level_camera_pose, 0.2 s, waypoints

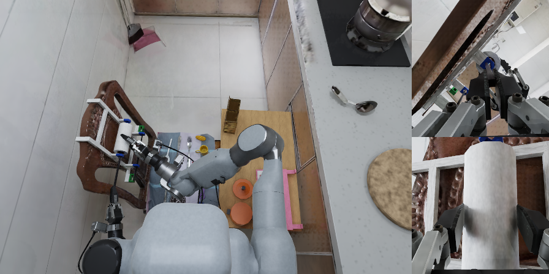R -316 944 412, -83 -9 55, -11 99 -1, 52. L -329 946 215, -14 -12 98, 57 -82 -2, 6. Camera 1420, 1 91 41, 100 -1 0
R421736353417491555489599499052 L418737304486488598557418498006

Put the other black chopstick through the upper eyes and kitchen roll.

R421736353417492555489599499011 L418736307486487598557418497000
